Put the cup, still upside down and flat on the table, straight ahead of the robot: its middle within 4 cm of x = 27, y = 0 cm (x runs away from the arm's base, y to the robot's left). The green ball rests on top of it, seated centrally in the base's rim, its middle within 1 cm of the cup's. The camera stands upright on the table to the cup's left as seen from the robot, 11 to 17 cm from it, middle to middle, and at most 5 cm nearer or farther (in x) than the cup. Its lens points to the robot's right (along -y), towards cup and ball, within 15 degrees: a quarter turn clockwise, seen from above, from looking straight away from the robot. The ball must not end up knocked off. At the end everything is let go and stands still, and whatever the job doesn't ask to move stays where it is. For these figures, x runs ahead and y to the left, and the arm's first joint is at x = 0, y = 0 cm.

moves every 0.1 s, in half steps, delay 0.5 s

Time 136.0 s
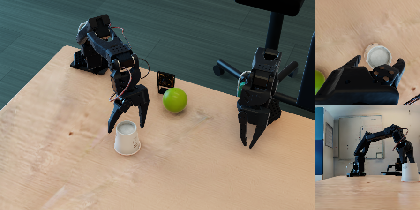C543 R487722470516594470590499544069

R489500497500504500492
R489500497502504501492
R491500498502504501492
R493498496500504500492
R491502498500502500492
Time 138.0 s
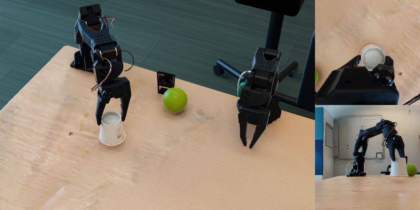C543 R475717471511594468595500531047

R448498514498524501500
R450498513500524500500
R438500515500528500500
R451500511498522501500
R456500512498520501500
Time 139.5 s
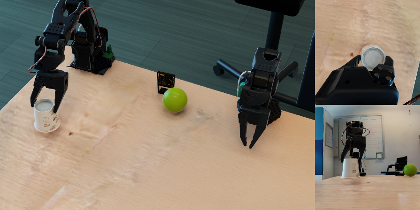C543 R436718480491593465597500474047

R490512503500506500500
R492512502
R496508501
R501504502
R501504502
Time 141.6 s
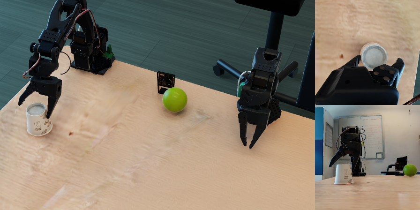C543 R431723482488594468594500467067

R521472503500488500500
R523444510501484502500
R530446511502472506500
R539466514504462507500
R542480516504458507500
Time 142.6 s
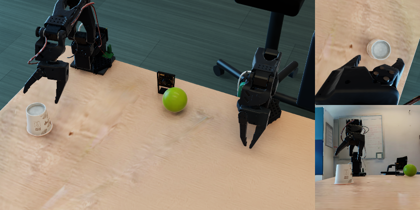C543 R437713485492594468599505487067

R539500514505458505500
R538500517506458507500
R537500515505458505500
R537502515505458505500
R537502515505456505500
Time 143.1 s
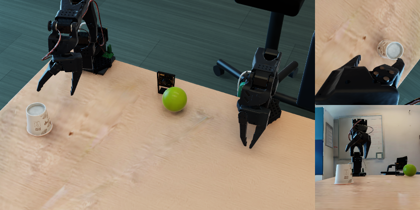C543 R446712489497595470597510523067

R535500515505456505500
R535500515505458505500
R535500515505458505500
R535500513505458505500
R535500513503458505500
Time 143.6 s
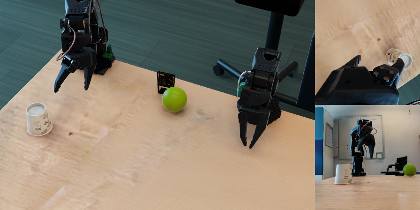C543 R455712492501596474582514555067

R535500513503458505500
R535498513503456505500
R535498513502456506500
R535498513501458504500
R535498515503458503500
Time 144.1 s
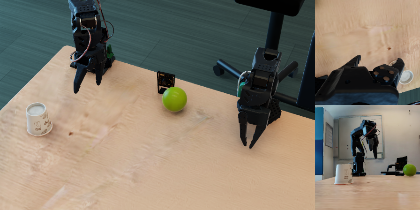C543 R463712495505598480557514581067

R533498516503458505500
R533500516503456505500
R533500516501456504500
R532500518503458503500
R532498518503458505500
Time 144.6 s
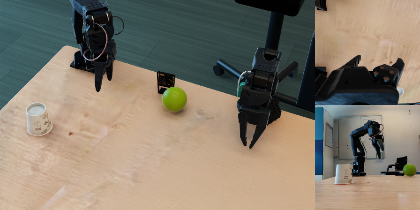C543 R471711498508598483523515596067

R532498518503458505500
R532500518501458504500
R532500518501456504500
R532498518502456506500
R532498518502458506500
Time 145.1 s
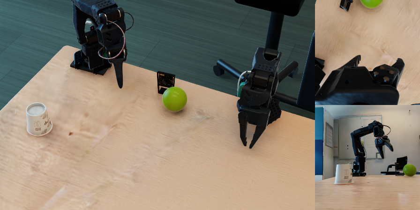C543 R478711502508599488487513598067

R532500518501458504500
R532500520501456504500
R534500520501456504500
R534500520501458504500
R534500518502458506500
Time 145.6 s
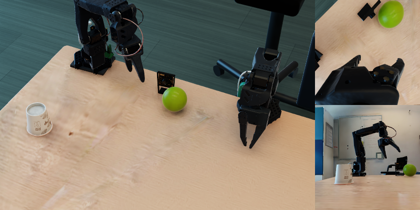C543 R486710506508599492452511587067

R532502518502460506500
R527504516501466504500
R520504513501472504500
R515506510501478504500
R513510511501482504500
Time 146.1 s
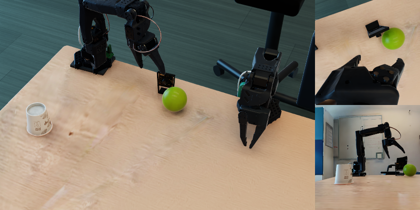C543 R493710510507600495424508565067

R511512510501482504500
R511512510501480504500
R515510508501482502500
R510506506501488502500
R505502505500494500500
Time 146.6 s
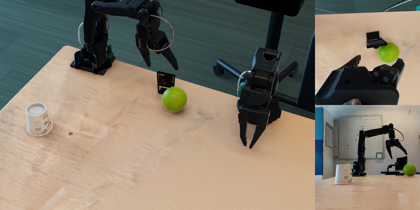C543 R498711512504600498411505545067

R505500505
R505502505
R503502503
R503500503
R503500503
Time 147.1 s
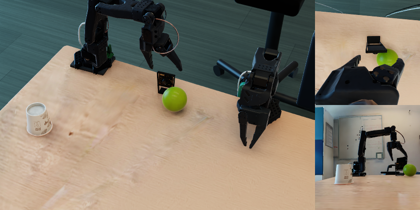C543 R500713513502600500406501535067

hold
hold
hold
hold
R500512500
R500520500
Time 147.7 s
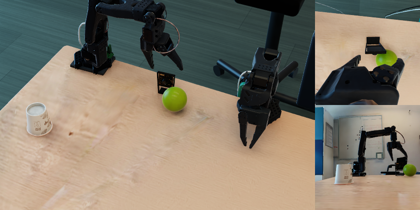C543 R500713514502600500406502534067

R494524502
R494520502
R496518501501502504500
R496516501
R496516501
R496516501
R496510501
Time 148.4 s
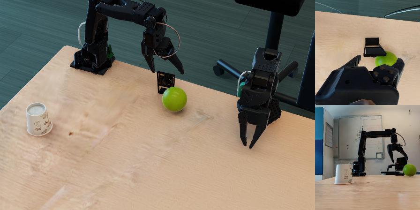C543 R501717514503600499406503534067

R494504502
R496502501
hold
R496502501
R496502501
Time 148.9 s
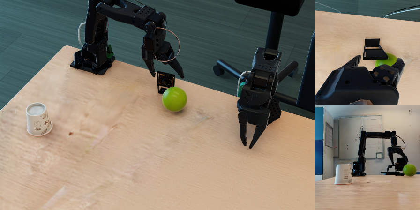C543 R501720514503600499406503534067

hold
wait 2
R505500497500502500495
R511500495500500500495
R515500494500500500495
R511498495499500498495
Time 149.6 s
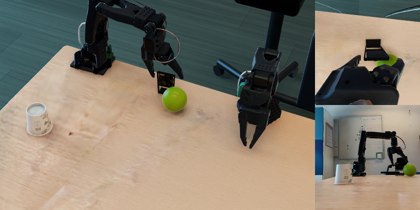C543 R501720514502600500406502534067

R506498498499500498495
R502498501500500500495
R502498499500500500495
R504498499499500498495
R504498499499500498495
R502498499499500498495
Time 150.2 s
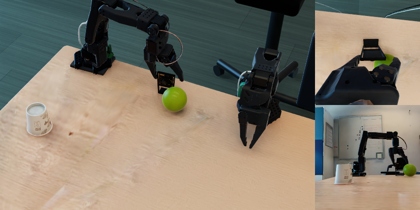C543 R502721513502600500406501534060

R502498499500500500495
R502498499500500500495
R501500502500500500495
R501502502500500500495
R500500500500500500495
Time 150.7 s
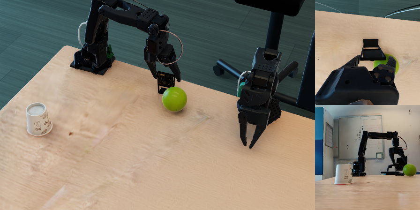C543 R502721513502600500406502534052

R500500500500500500495
R498500501500500500507
R485480498500508500500
R472460497500518500500
R457464493500530500500
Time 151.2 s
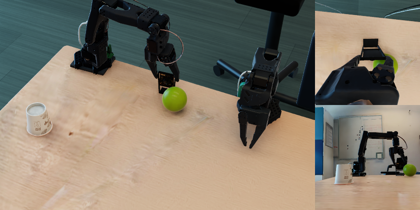C543 R503721513502600500406502534047

R447482487499540498500
R444494486500542500500
R451496486500542500500
R456500483499542498500
R457500480498542499500
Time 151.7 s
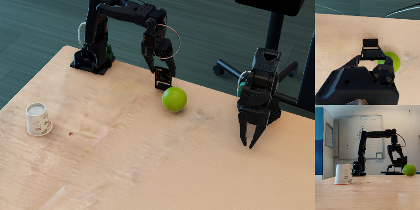C543 R500716514501600500408501540047

R461500477500542500500
R464498474500542500500
R462500475500542500500
R462500475500542500500
R462500475500542500500
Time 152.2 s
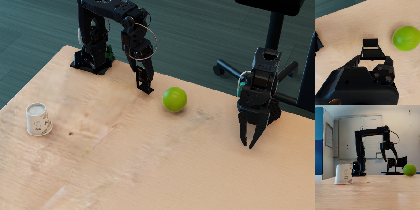C543 R487715511500600500428500569047

R462500475500544500500
R463500477498542501500
R463500477500542500500
R464500472500542500500
R466500466498542501500
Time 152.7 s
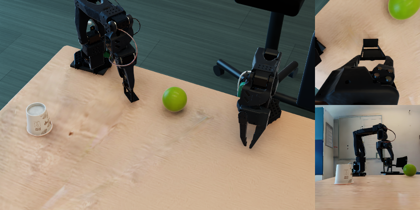C543 R479715505500600500456500590047

R468500459498542501500
R469498454498542501500
R470500450500542500500
R473504451500536500500
R480504464500526500500
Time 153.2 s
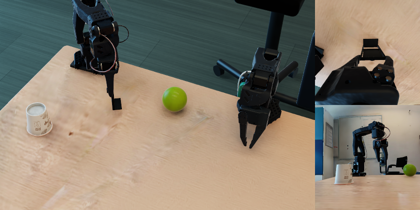C543 R470715499500600500491500600047

R485510473500518500500
R488516478500514500500
R489516482500512500500
R491512484498510501500
R491510484498510501500
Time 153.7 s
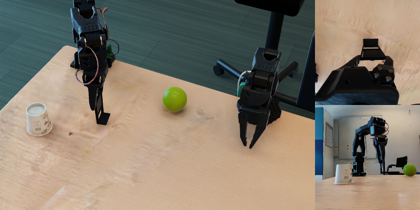C543 R464716487500600499523501597047

R490508486498508501500
R490508486498508499500
R490508486498510501500
R493508489498508501500
R492506494
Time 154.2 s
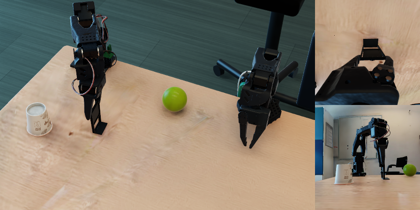C543 R463719483500600501532499595047

R493504498
R494504500
R494504500
R494504500
R494504500
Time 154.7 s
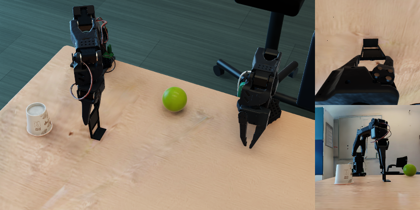C543 R462721481500600499536501593047

R496502499
hold
hold
hold
hold
R500500500500500500538
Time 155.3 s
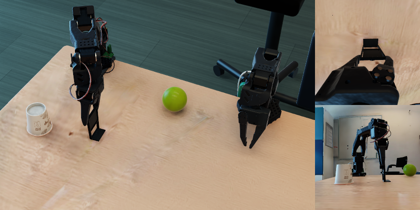C543 R462721480500600498537501593047

R500502500500500500538
R502496499498500501528
R500496500498500501509
hold
hold
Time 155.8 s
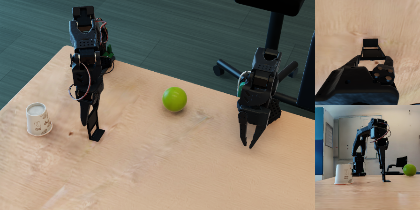C543 R462721480500600499537501593052

hold
hold
R505498509500496500500
R509496518500494500500
R512470513494496500500
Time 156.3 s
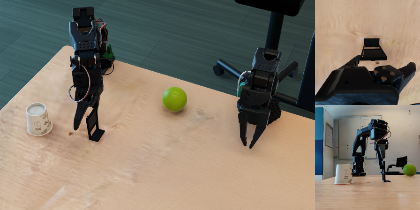C543 R461722480500600500538500593084

R514444507489498499500
R539452514489498497500
R562468523488498495500
R568480531493498496500
R567490532495498495500
R568498531497496497500
R569502533499496496500
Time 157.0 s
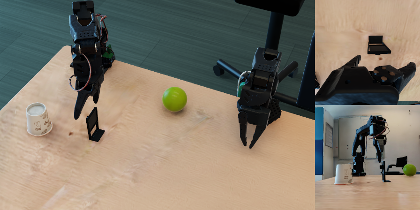C543 R463715484501600497538502592084

R569502535497498495500
R569502535496498493500
R569500535496496493500
R543500522
R544500519498500494500
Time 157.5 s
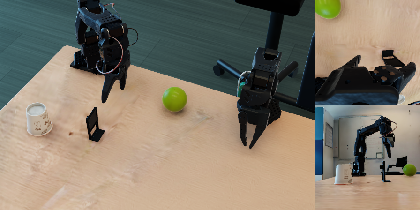C543 R479712491504600493539505592084

R559500526497504490500
R564502530497500490500
R546500523498498492500
R536506517500502494500
R533510516500504494500
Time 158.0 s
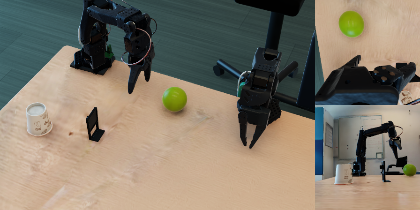C543 R493712498509599491540504591084

R531512515500502494500
R526508514501502496500
R522506511501502496500
R519506509
R519506509499500496500
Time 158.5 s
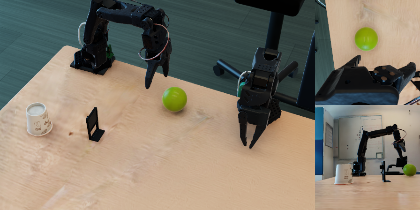C543 R504713504515598490545502589084

R517506510501502498500
R517504510
R515502508499500496500
R510500506
R507500504
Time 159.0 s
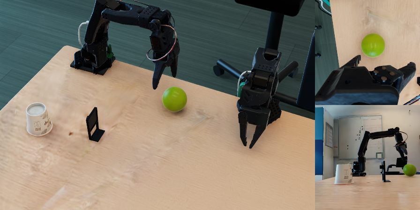C543 R509715506518598490548500588084

R505500505
R505500505
R505500505
R505500505
hold
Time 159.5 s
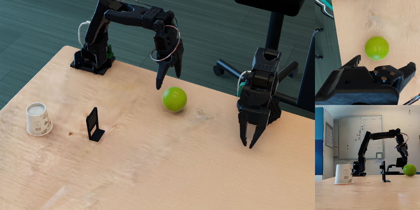C543 R511716507520598490550499587084

hold
hold
hold
hold
R505520497
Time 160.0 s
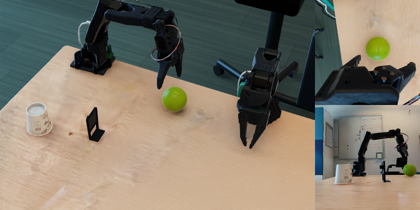C543 R511716507520597490549499587084

R509538495
R504544499
R500524500
R500520500
R502522499
R502524499
R502518499
R500518500
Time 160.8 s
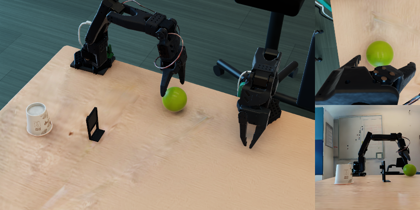C543 R513722506521597489549499587084

R500516500
R500516500
R500514500
R500508500
hold
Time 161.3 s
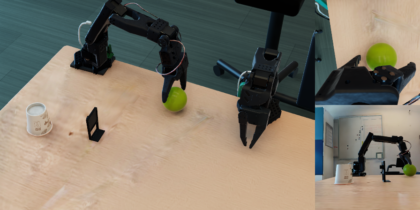C543 R514726506521597489549499587084

hold
hold
R497500495500502500495
R493500489500504500495
R490502486501506502489
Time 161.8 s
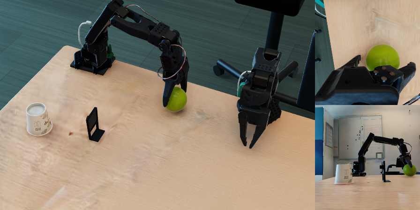C543 R515729506521597489549499587084

R491502488501506502489
R493500489500504500489
R495500491500502500489
R496500493500502500489
R497500497500502500489
R497500497500500500489
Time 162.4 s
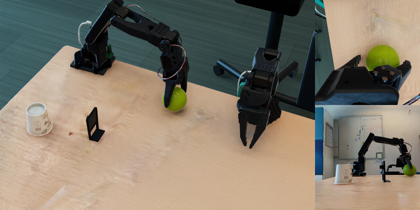C543 R515729505521597489549499587075

R497500497500500500489
R498500499500500500489
R499500498500502500489
R498500499500502500489
R499498498500500500505
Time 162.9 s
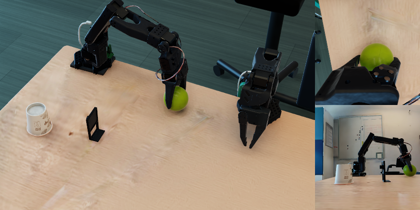C543 R514729504520597489551499586060

hold
hold
R487474497500504500500
R474446497500506500500
R453450494500514500500
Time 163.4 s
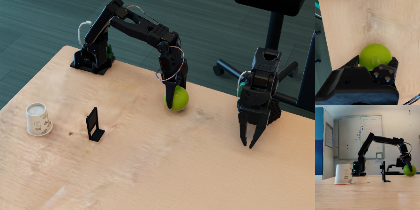C543 R514729504520597489551499586056

R440466493499518498500
R430478492499522498500
R433478489497524497500
R431482490498526499500
R438484492498524499500
